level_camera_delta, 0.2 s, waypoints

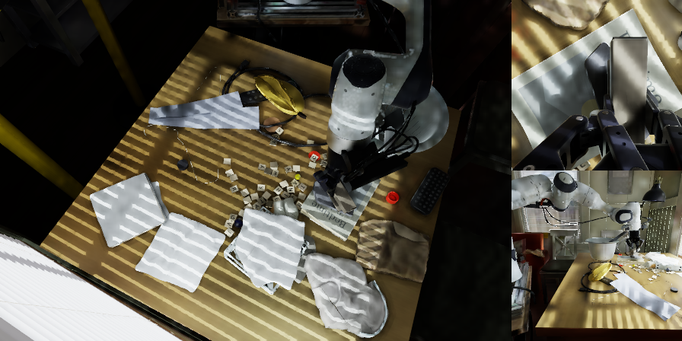R 204 742 325, 7 97 -21, -91 -3 -42, 32. Camera 834, 0 89 45, 100 0 0

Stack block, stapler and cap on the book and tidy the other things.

R500500500500500500473
